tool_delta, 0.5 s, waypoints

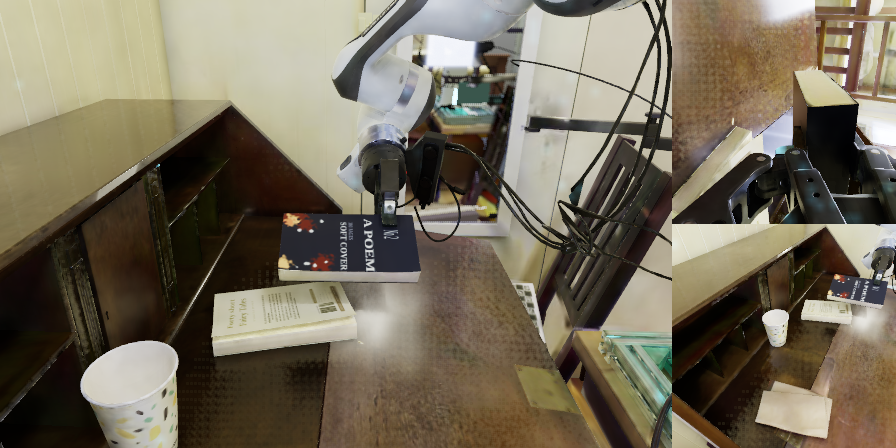R 77 300 653, -3 34 -94, 2 -94 -34, 30. Camera 428, 0 41 91, 100 0 0

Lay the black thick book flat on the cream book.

R416484520508508502470
